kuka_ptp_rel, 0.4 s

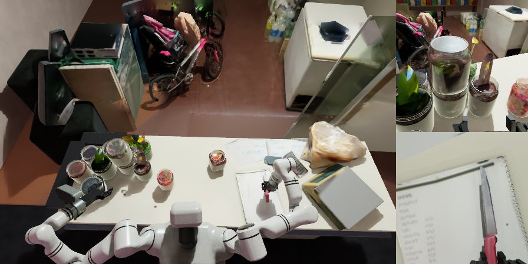R joints 26 62 -94 -79 -106 -102 196, 306 -419 61, 0 0 -100, -9 -100 0, 20. L joints 23 -79 20 100 71 106 -142, 237 413 238, 75 -33 -58, -38 -93 5, 62. Camera -149 -31 1302, 56 0 -83, 2 -100 1

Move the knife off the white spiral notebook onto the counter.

R: PTP_REL {A1 -0.20, A2 0.76, A3 -0.19, A4 -4.06, A5 0.17, A6 -0.74, A7 3.34}
R: GRIP(0.0)
